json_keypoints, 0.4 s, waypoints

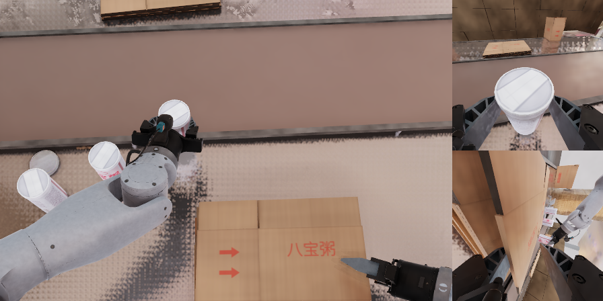R 290 -233 95, 40 82 -41, 2 43 90, 40. L 610 97 104, 85 -15 -51, -17 -99 0, 63. Camera 161 11 941, 41 -2 -91, -5 -100 0
{"right": {"points": [241.9, -331.4, 143.4, 289.3, -245.8, 67.7, 290.6, -219.7, 121.9]}, "left": {"points": [508.0, 114.6, 165.0, 603.0, 56.4, 104.2, 617.0, 137.8, 104.3]}}

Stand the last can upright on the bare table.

{"right": {"points": [242.4, -322.9, 148.3, 289.9, -248.9, 61.2, 291.3, -215.4, 111.3]}, "left": {"points": [455.4, 128.4, 156.9, 552.4, 78.9, 96.9, 563.4, 142.8, 96.9]}}
